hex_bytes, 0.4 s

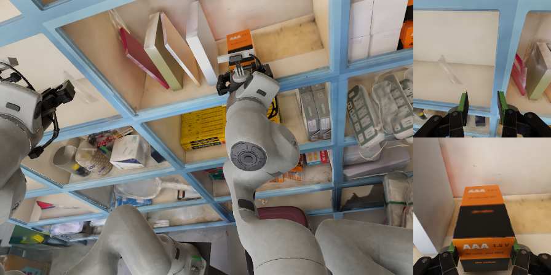R -99 580 601, -2 25 97, 100 3 1, 67. L -496 379 465, -14 41 90, 99 0 15, 46. Camera 1006, -28 79 54, 94 33 0

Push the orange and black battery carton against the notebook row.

7F96298048047F07F5AF88008008008008008007C6
